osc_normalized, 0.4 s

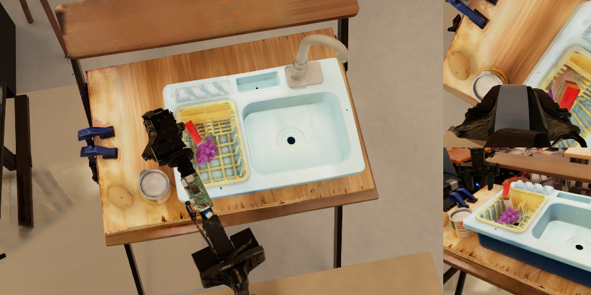R 366 106 130, 4 6 -100, 54 -84 -3, 37. Camera 0 51 1253, 30 -5 -95, -16 -99 0

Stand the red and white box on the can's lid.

[0.054, -0.168, 0.031, -0.057, -0.074, -0.113, -0.42]
